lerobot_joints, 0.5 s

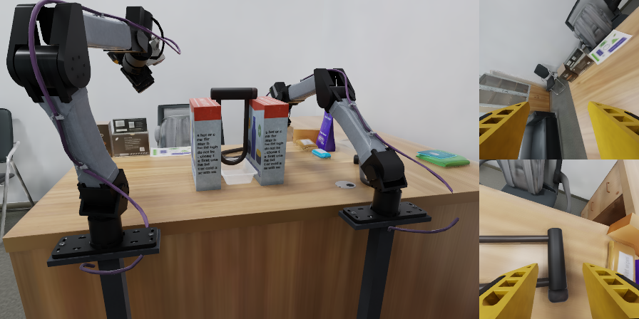R joints 10 143 125 -27 5 -11, 646 -236 101, 72 3 -69, 23 -95 20, 56. L joints -19 69 69 -22 -34 46, 374 302 353, 91 28 -31, -10 -57 -81, 76. Camera -604 174 372, 93 -20 -30, -21 -98 0
{"right_j1.pos": 9.7, "right_j2.pos": 142.6, "right_j3.pos": 125.0, "right_j4.pos": -26.5, "right_j5.pos": 5.3, "right_j6.pos": -10.9, "right_grip.pos": 60, "left_j1.pos": -19.1, "left_j2.pos": 68.6, "left_j3.pos": 68.8, "left_j4.pos": -22.4, "left_j5.pos": -34.0, "left_j6.pos": 46.4, "left_grip.pos": 82}

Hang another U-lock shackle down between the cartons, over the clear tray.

{"right_j1.pos": 9.3, "right_j2.pos": 145.8, "right_j3.pos": 127.7, "right_j4.pos": -29.5, "right_j5.pos": 2.7, "right_j6.pos": -11.9, "right_grip.pos": 60, "left_j1.pos": -17.6, "left_j2.pos": 68.8, "left_j3.pos": 68.6, "left_j4.pos": -23.0, "left_j5.pos": -32.5, "left_j6.pos": 45.2, "left_grip.pos": 82}
